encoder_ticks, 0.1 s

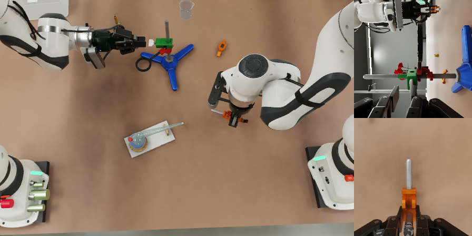R joints -4 8 58 -159 -26 161 13, 180 -213 52, 1 0 -100, 92 -39 1, 22. L joints -10 37 -11 -122 -99 99 -108, 446 100 153, -8 -100 0, 1 0 -100, 26. Camera -185 -6 1067, 34 0 -94, -5 -100 -2
2002,2143,2710,241,1754,3883,2193,22,1933,2469,1928,661,922,3173,820,26

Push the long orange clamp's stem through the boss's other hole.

2002,2143,2710,241,1754,3883,2193,0,1933,2474,1928,662,924,3172,810,26
